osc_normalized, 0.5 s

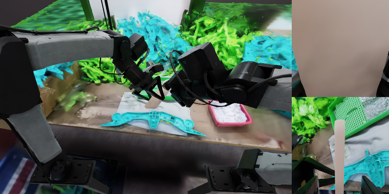R 236 -65 203, 60 41 -68, -30 -67 -68, 48. L 225 -14 172, -31 -65 -69, -48 -52 70, 78. Camera -96 2 553, 64 3 -76, 4 -100 -1

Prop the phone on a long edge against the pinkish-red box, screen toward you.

[0.002, 0.008, -0.011, 0.002, 0.009, 0.002, 1.00, 0.003, 0.002, 0.000, 0.000, -0.001, 0.002, -0.35]
